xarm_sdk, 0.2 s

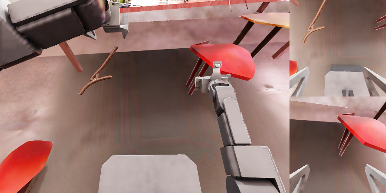R 608 -289 -80, 84 -12 -53, -4 -98 17, 100. L 629 148 140, 33 1 -94, 2 -100 0, 99. Base. Camera 217 27 428, 49 0 -87, -1 -100 0
right.set_servo_cartesian([607.7, -288.5, -80.4, 162.2, -56.2, 12.7])
right.set_gripper_position(846)
left.set_servo_cartesian([628.9, 148.3, 140.1, 180.0, -19.4, 1.4])
left.set_gripper_position(845)
base.move(0.0, 0.0, 0.0)

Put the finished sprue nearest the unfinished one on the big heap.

right.set_gripper_position(844)
left.set_servo_cartesian([628.9, 148.3, 140.1, 179.9, -19.3, 1.4])
base.move(10.2, 0.3, -0.3)
